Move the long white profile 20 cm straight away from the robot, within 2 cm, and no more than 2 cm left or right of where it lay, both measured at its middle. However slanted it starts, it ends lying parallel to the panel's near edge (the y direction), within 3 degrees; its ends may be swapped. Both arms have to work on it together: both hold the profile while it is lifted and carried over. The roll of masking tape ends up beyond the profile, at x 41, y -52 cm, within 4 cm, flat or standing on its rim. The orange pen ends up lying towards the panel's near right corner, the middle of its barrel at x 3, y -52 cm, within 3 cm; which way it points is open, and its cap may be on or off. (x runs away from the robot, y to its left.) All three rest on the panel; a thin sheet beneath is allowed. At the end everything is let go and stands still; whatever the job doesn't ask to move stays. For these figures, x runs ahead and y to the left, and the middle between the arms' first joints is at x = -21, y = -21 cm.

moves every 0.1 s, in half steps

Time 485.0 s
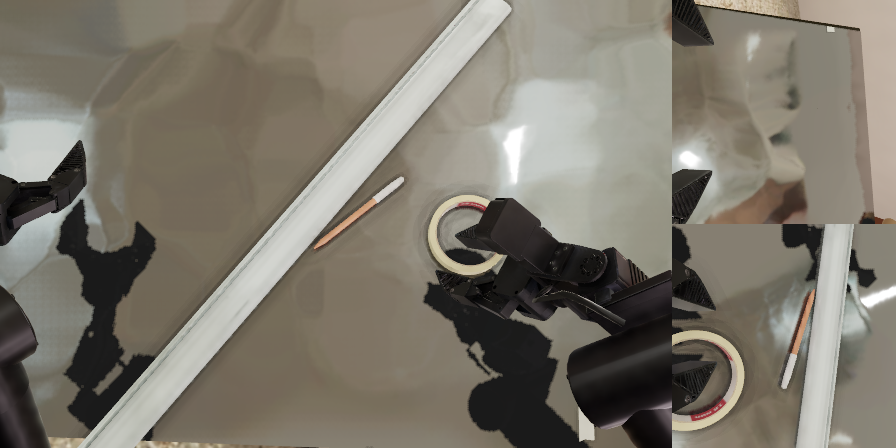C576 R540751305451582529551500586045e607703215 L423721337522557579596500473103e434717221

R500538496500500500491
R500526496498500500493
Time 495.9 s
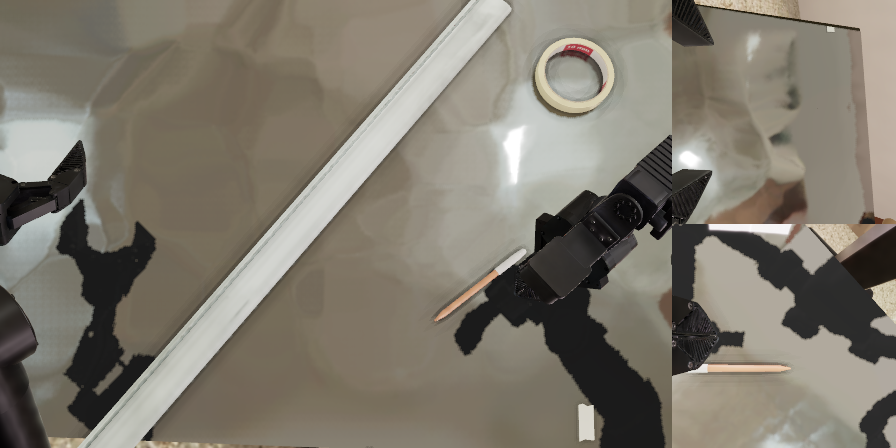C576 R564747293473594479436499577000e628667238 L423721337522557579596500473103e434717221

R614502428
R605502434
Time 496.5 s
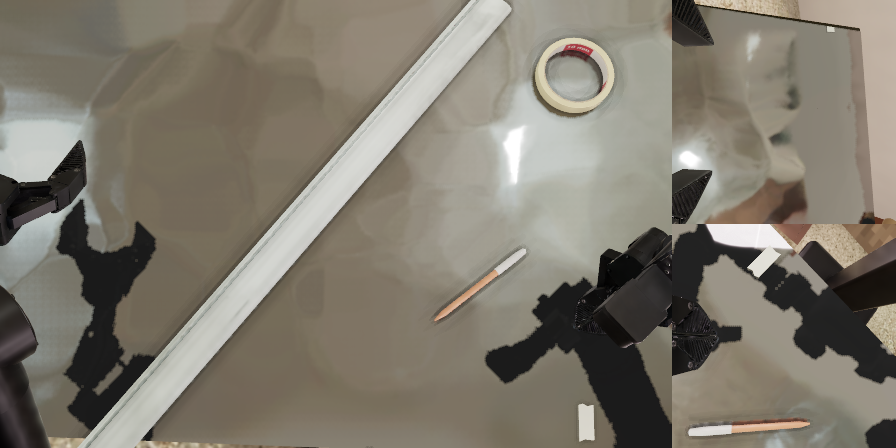C576 R578746284474594479436499577000e634657229 L423721337522557579596500473103e434717221

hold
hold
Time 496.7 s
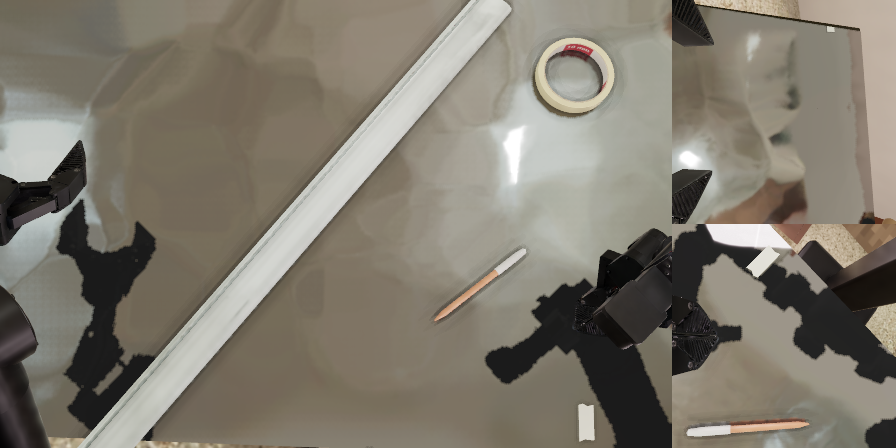C576 R578746284473594479436499577000e634658229 L423721337522557579596500473103e434717221

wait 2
R481500509500500500540
R463500515500500500540
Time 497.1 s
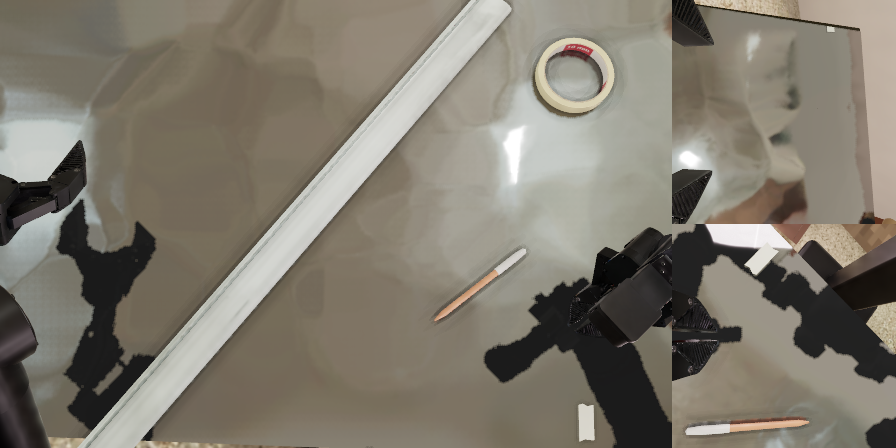C576 R576747285474594479437500577016e633659230 L423721337522557579596500473103e434717221

R428498531500500502533
R403496543500502502514
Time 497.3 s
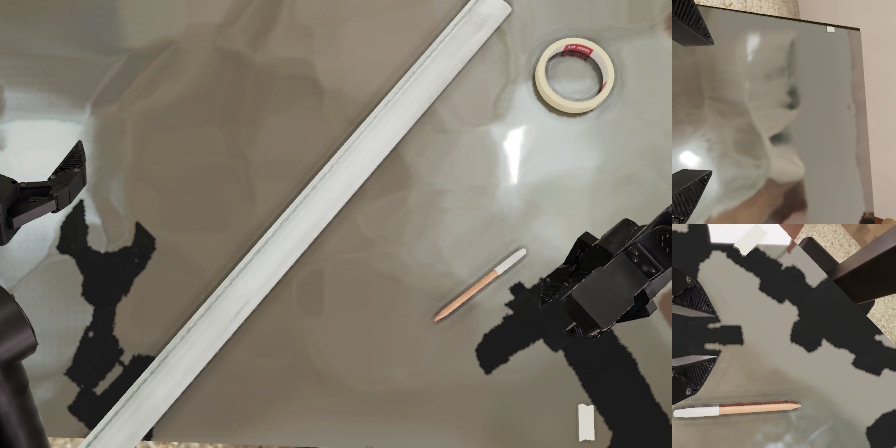C576 R568747288474594479437500578038e631663234 L423721337522557579596500473103e434717221

R394496544500502502500
R403498539
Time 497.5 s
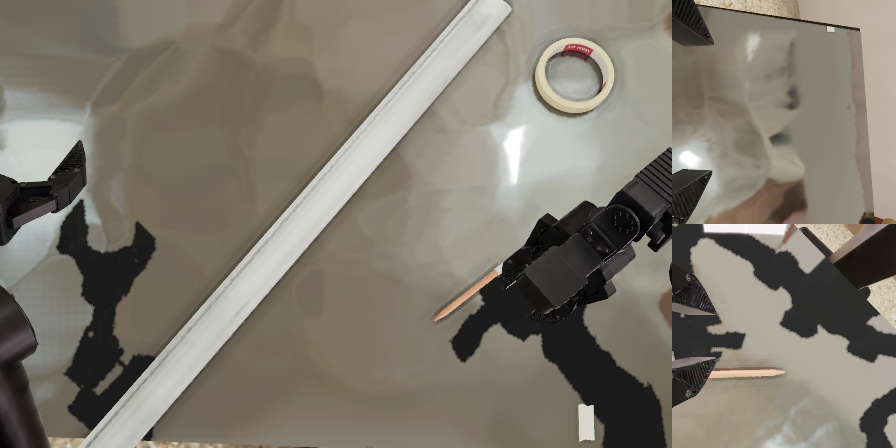C576 R560747292473594479438500579039e628668238 L423721337522557579596500473103e434717221

R426520529500502500496
R448540520
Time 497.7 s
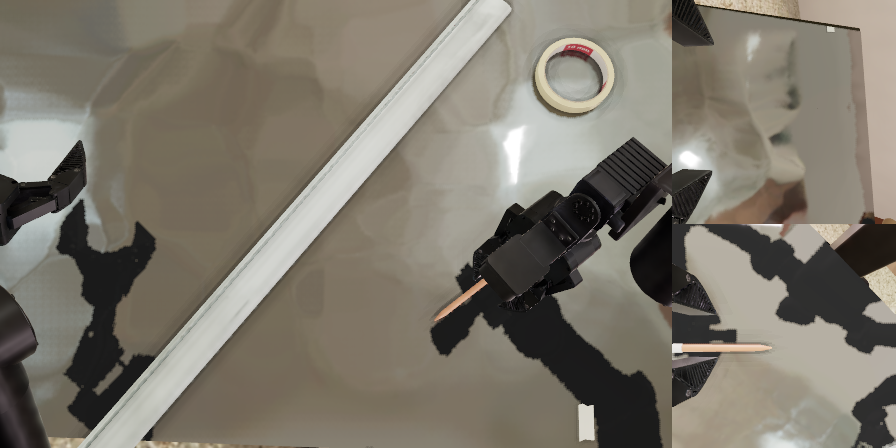C576 R551749296473594479439500579038e623673244 L423721337522557579596500473103e434717221

R475546508498502500493
R490544501498500502495e482528501
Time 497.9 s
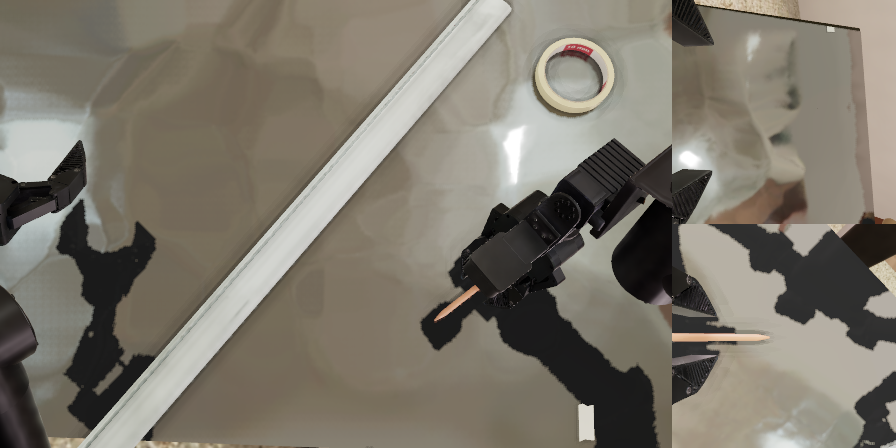C576 R549752297473594479439500579036e621676245 L423721337522557579596500473103e434717221

R498534498498500500493e488522497
R496524496498500500495
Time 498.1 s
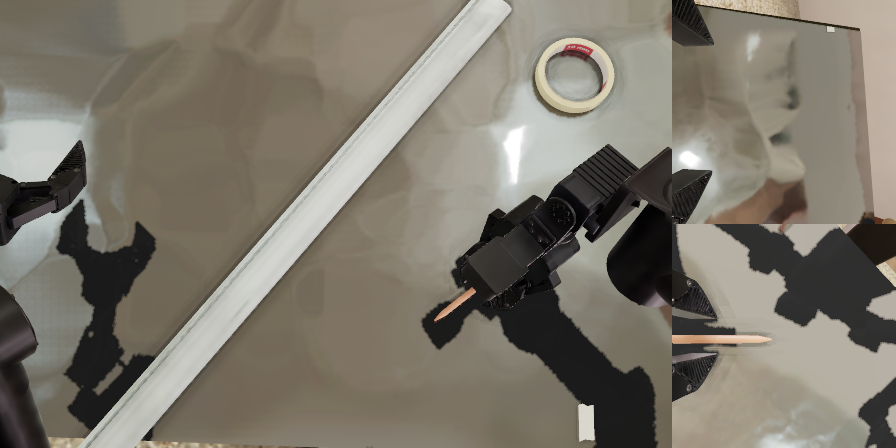C576 R549757296473594479439500579031e620678245 L423721337522557579596500473103e434717221

R498510500500500500469
R500504498500500500471
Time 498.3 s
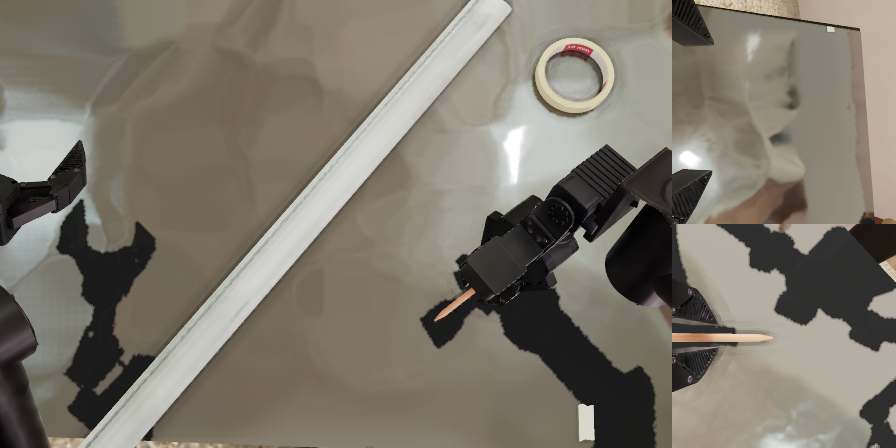C576 R549757296473594479439500579021e620679245 L423721337522557579596500473103e434717221

R500502498500500500481
R500504498500500500494
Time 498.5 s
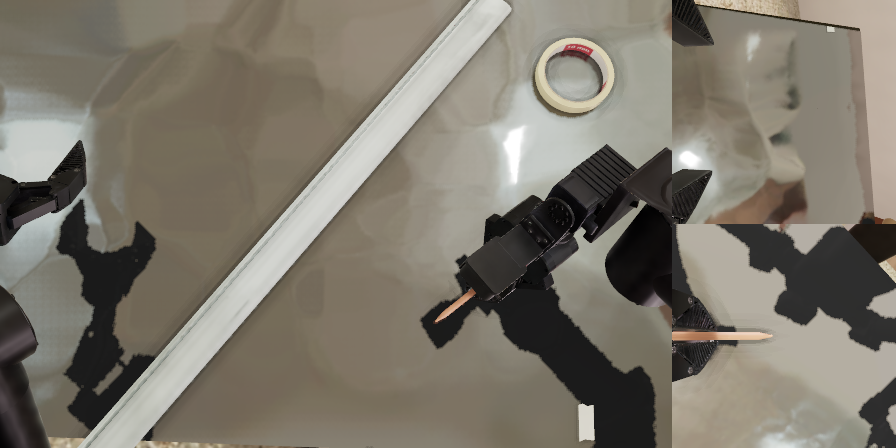C576 R549757297473594479439500579008e620679245 L423721337522557579596500473103e434717221

R500504498500500500493
R500504498500500500493
R500492498
R500480498
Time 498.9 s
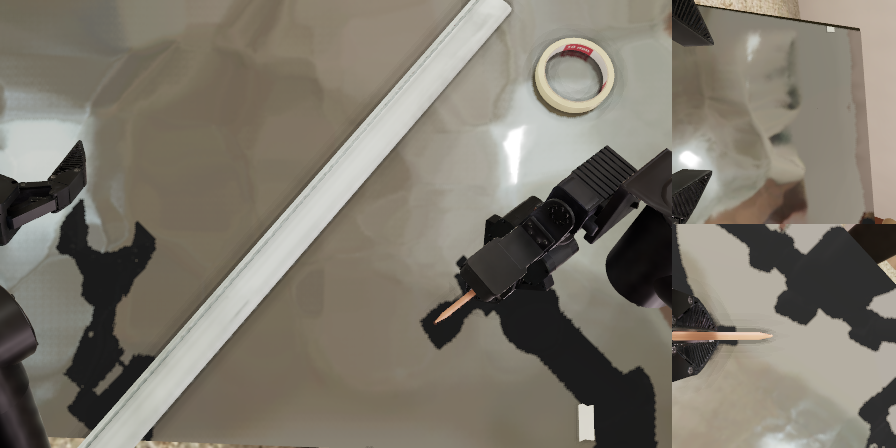C576 R549756296473594479439500579008e620678245 L423721337522557579596500473103e434717221

R500468500
R500460504
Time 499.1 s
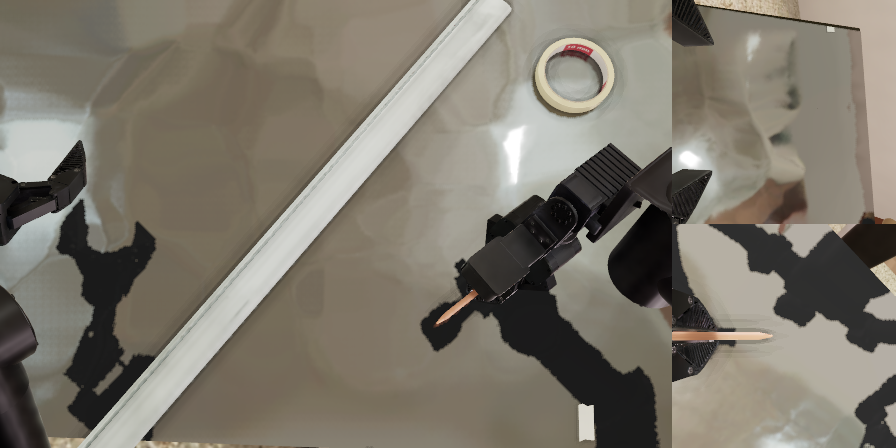C576 R549753296473594479439500579008e621677245 L423721337522557579596500473103e434717221

R500472504
R500488504
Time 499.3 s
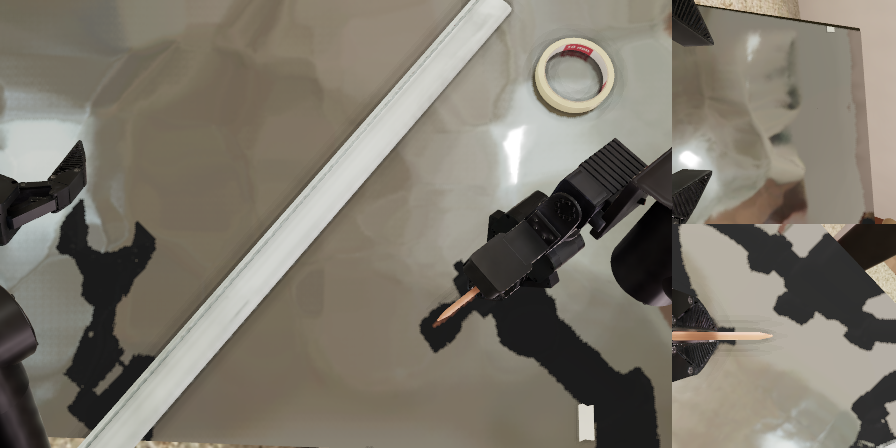C576 R549751296473594479439500579008e621677245 L423721337522557579596500473103e434717221

hold
hold
R519490489
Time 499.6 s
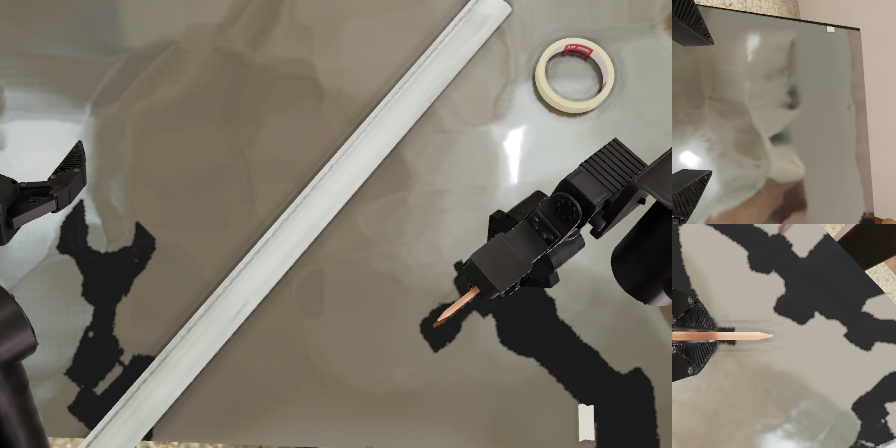C576 R549750296473594479439500579008e622676244 L423721337522557579596500473103e434717221

R540484477
R578484452
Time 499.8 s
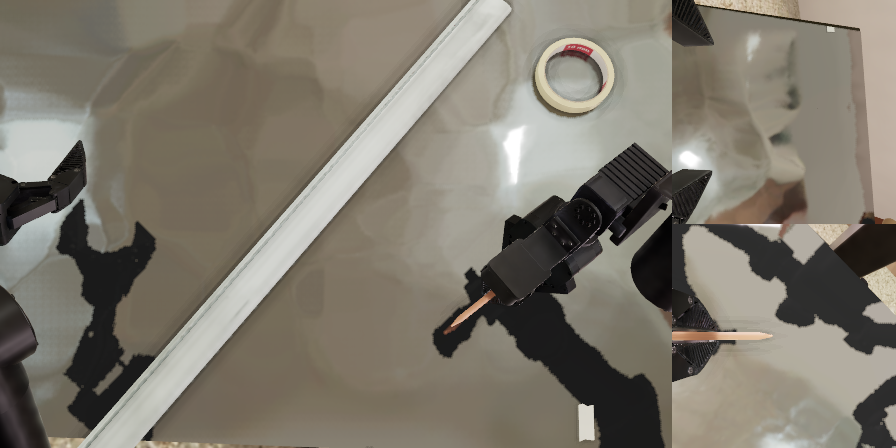C576 R553749294473594479439500579008e624674242 L423721337522557579596500473103e434717221

R603484431
R614494428
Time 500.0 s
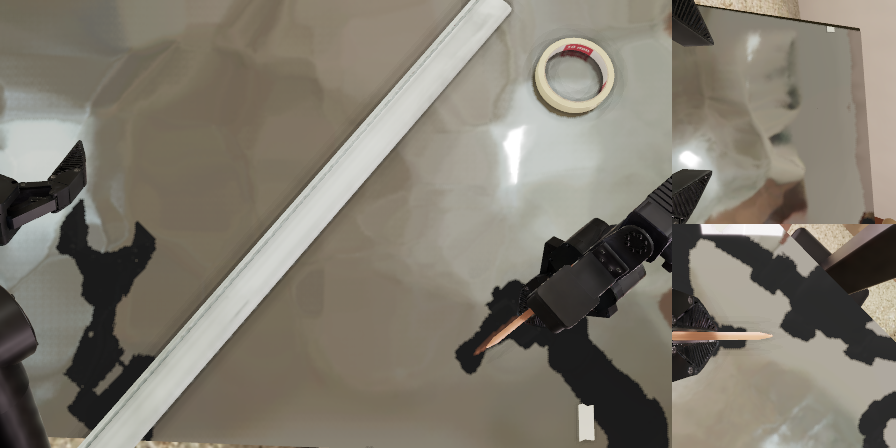C576 R565747286472594480439499579008e631664232 L423721337522557579596500473103e434717221

R607502432
R591516438
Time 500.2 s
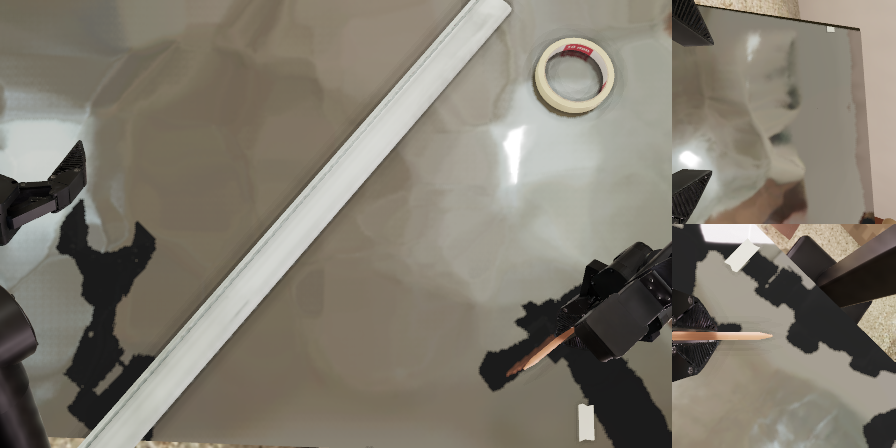C576 R573747281472594480439498579008e634657227 L423721337522557579596500473103e434717221

R578526446
R549540461
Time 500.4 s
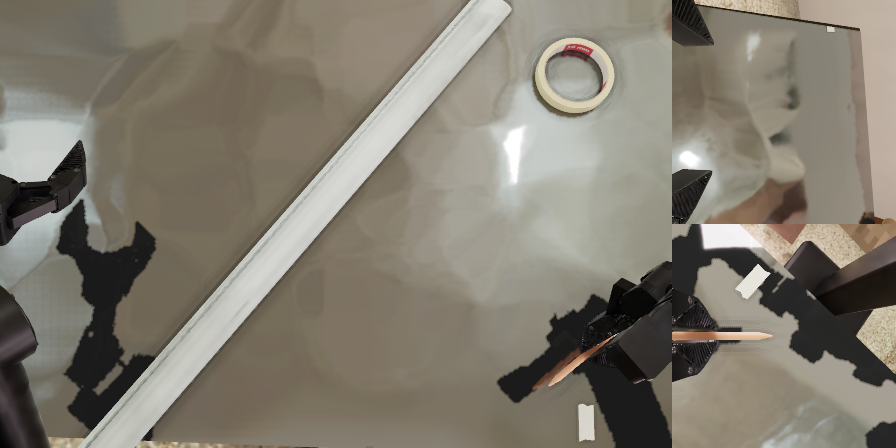C576 R582750276472594480439499579008e636652223 L423721337522557579596500473103e434717221

R528550476
R507542486
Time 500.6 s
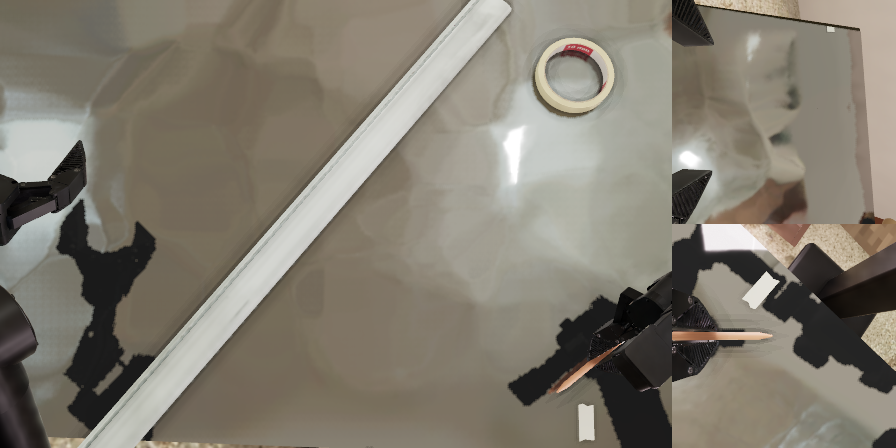C576 R584754274473594480439499579008e636652223 L423721337522557579596500473103e434717221

R501530490
R498514496498500500521
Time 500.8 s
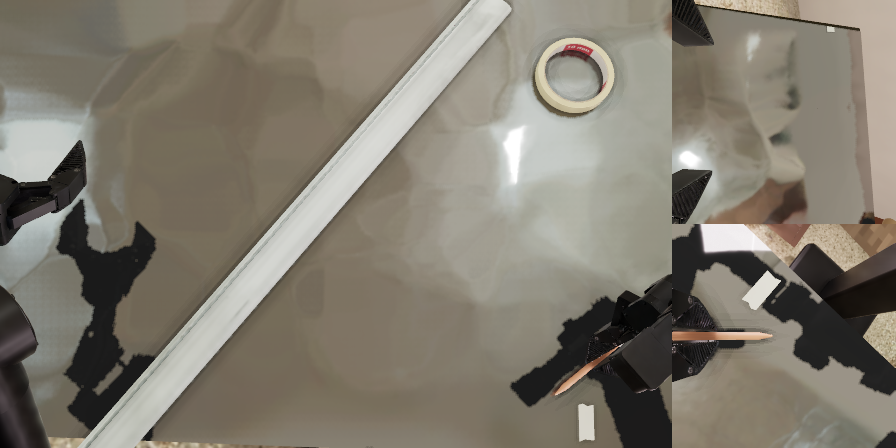C576 R584756274473594480439500579009e636654223 L423721337522557579596500473103e434717221

R498506496498500500521
R500504496500500500517
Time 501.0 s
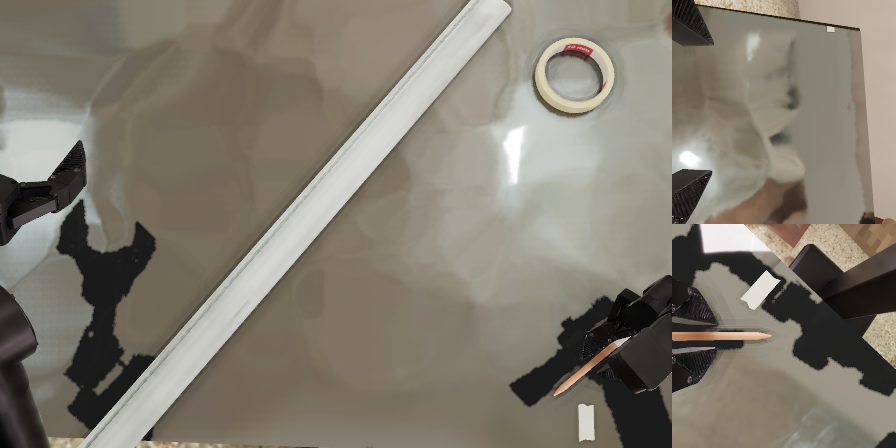C576 R584756274473594479439500579024e636654223 L423721337522557579596500473103e434717221

R500504496500500500507
R500502496
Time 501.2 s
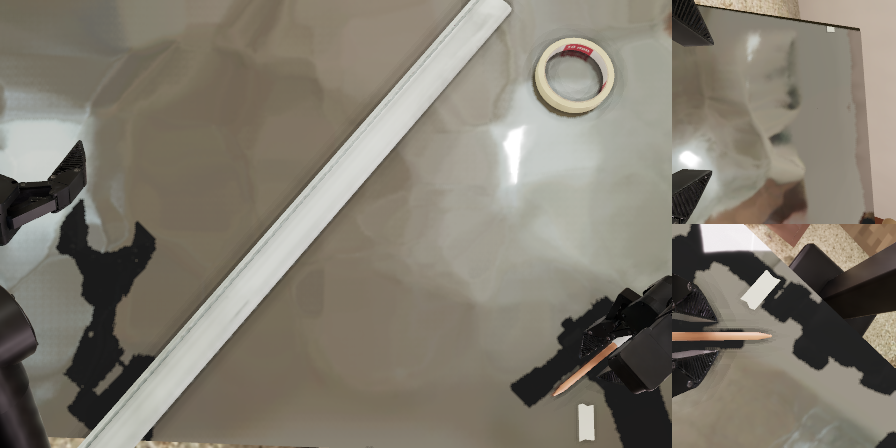C576 R584757274473594479439500579027e636654223 L423721337522557579596500473103e434717221

hold
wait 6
R500478500 L503504486498502500500
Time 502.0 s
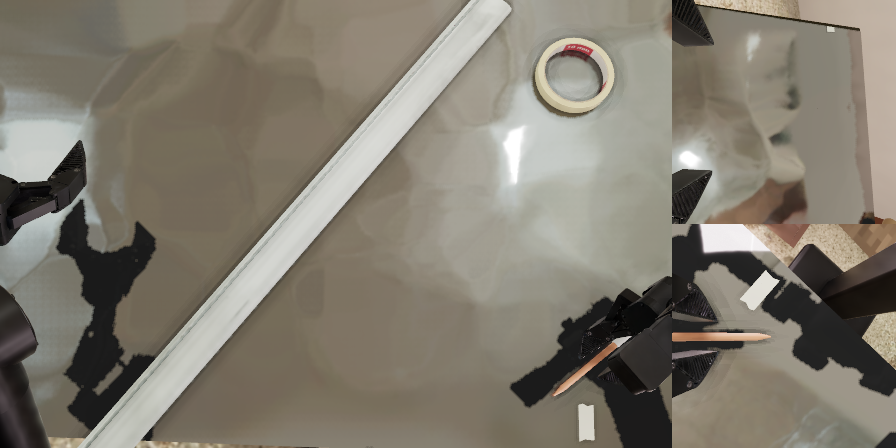C576 R584756273473594479439500579027e636653223 L423721337522557579596500473103e433717220

R500454500 L508510471496504502500
R466436526498498504500 L514520441492508503500
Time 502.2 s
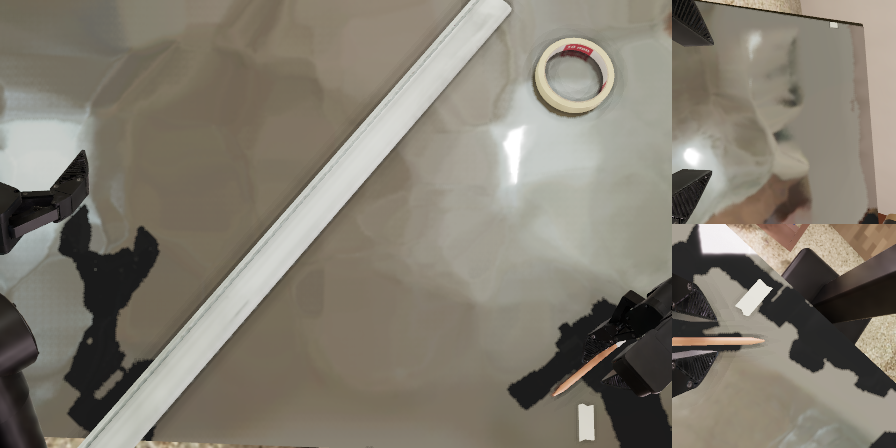C576 R583751273473593477439502579027e636652223 L424722333524559577596500471103e433717217

R432428549498498506500 L520530417488514505500
R395456568499496508505 L523536399486516505494
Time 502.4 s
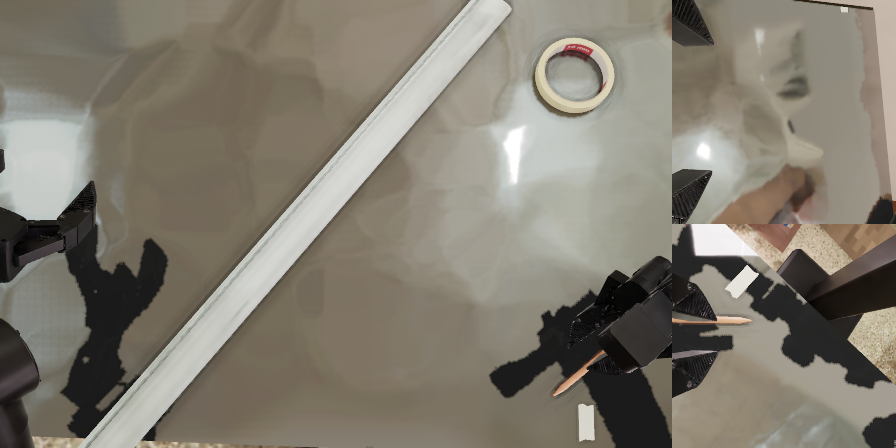C576 R578746276472593475439502579027e635654225 L427724327526561575594500467103e431717212

R380486575499494508505 L524540391485514507494
R370498577499494510517 L526540390483516507493e478476396
